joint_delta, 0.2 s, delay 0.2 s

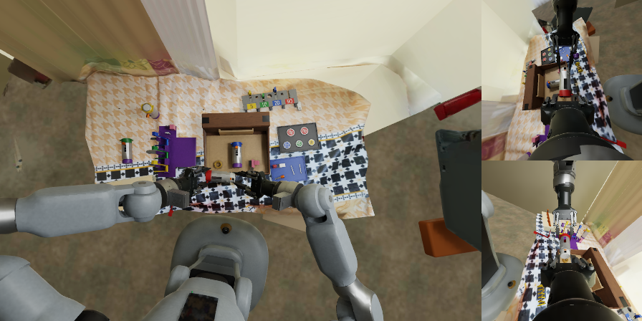R joints -50 51 0 107 -1 -9 -65, 398 -12 152, 11 81 -57, 94 10 34, 32. L joints -39 -34 106 -127 -56 31 -1, 392 78 145, 35 -43 -83, -93 -10 -34, 46. Camera 364 -40 1082, 10 2 -99, 18 -98 0

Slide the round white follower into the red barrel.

R500501500500500500501514 L500501500501502498502454
